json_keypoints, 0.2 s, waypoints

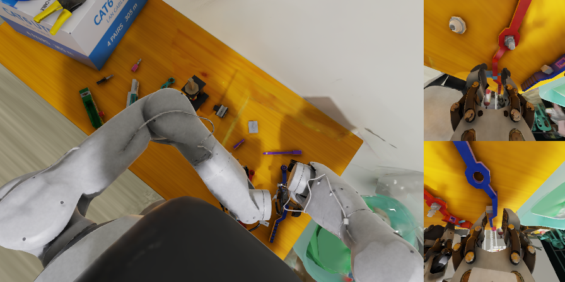R 363 -160 57, -15 -13 -98, 31 -95 8, 33. L 259 -39 48, 0 0 -100, 63 -78 0, 28. Camera 182 20 1039, 19 16 -97, 63 -78 0
{"right": {"points": [381.1, -144.3, 174.1, 354.5, -135.3, 54.4, 370.8, -185.5, 58.8]}, "left": {"points": [258.9, -39.0, 167.6, 273.7, -57.5, 47.5, 243.5, -20.0, 47.7]}}

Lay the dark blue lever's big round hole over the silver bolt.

{"right": {"points": [380.6, -145.7, 167.4, 354.7, -137.9, 48.0, 369.7, -184.0, 51.6]}, "left": {"points": [258.5, -39.4, 168.0, 273.4, -58.1, 48.0, 243.1, -20.5, 48.0]}}
